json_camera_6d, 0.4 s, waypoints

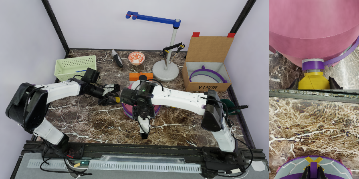R 41 153 820, 1 57 82, -100 2 0, 10. L -100 55 889, 79 35 49, -1 82 -57, 42. Camera 863, 0 -56 -83
{"right": {"position": [0.041, 0.153, 0.820], "rotation": [0.021, 0.822, -0.569, -1.000, 0.023, -0.004], "gripper": 0.010}, "left": {"position": [-0.100, 0.055, 0.889], "rotation": [0.608, -0.453, -0.652, -0.007, 0.818, -0.575], "gripper": 0.042}}

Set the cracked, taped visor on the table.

{"right": {"position": [0.042, 0.150, 0.820], "rotation": [0.018, 0.824, -0.567, -1.000, 0.021, -0.001], "gripper": 0.000}, "left": {"position": [-0.110, 0.057, 0.889], "rotation": [0.611, -0.469, -0.638, 0.001, 0.806, -0.592], "gripper": 0.032}}
